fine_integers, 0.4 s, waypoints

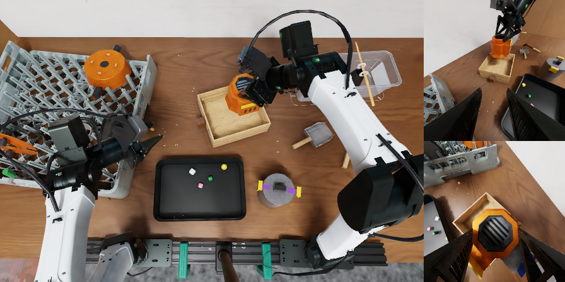R 436 -58 191, 31 55 -77, 88 -47 2, 68. L 290 182 210, 57 -72 -39, -80 -60 -5, 39. Camera 64 35 789, 33 1 -94, 1 -100 0
43610,-5771,19093,-22906,-13975,-8383,6845,28989,18229,20955,20387,-10640,13830,3869

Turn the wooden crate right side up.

43048,-4989,17515,-22574,-14096,-8018,2735,27600,18614,20640,20311,-9675,13672,4002
